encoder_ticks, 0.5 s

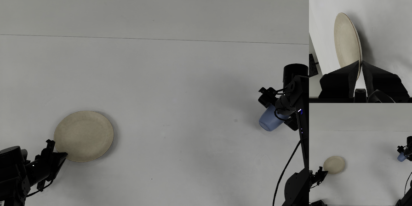R joints -10 112 105 -68 7 36, 418 -387 70, 24 -14 -96, 71 71 7, 68. L joints 21 56 32 -30 36 -53, 261 283 49, 66 -40 -64, -56 32 -77, 6. Camera -34 6 883, 51 1 -86, 3 -100 1
1934,3319,3238,1269,2127,2454,68,2286,2683,2410,1712,2456,1446,6

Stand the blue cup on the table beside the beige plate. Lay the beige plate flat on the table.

1935,3324,3244,1268,2133,2454,27,2288,2684,2418,1716,2478,1449,0
